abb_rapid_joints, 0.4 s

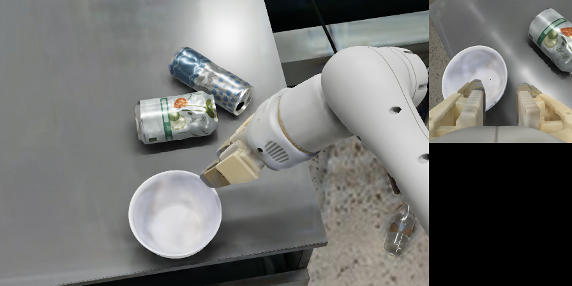R joints -3 23 27 60 23 78 -36, 589 -38 112, 12 64 -76, 83 -48 -27, 43. Camera 171 22 938, 48 -6 -87, -13 -99 0
MoveAbsJ [-2.5,22.6,26.6,60.1,23.0,77.6,-36.0], vmax, fine, tool0;
g_MoveTo 42.5;

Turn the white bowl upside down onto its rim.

MoveAbsJ [-1.9,23.8,28.9,65.4,21.4,70.5,-36.3], vmax, fine, tool0;
g_MoveTo 41.6;
